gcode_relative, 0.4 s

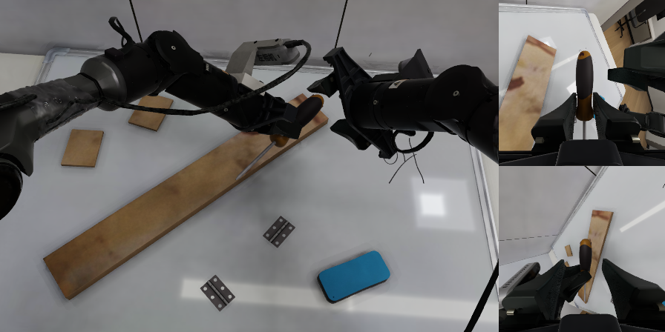R 396 -115 207, 51 48 -71, -44 -57 -70, 63. L 382 -55 165, 7 -73 -68, -47 -63 62, 26. Camera 10 -23 704, 49 3 -87, 6 -100 0

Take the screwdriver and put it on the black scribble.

T1 G91 G1 X0.3 Y0.6 Z-0.7 A0.0 B0.0 C0.0 S62.0
T2 G91 G1 X-0.1 Y0.4 Z-0.8 A0.0 B0.0 C0.0 S0.0
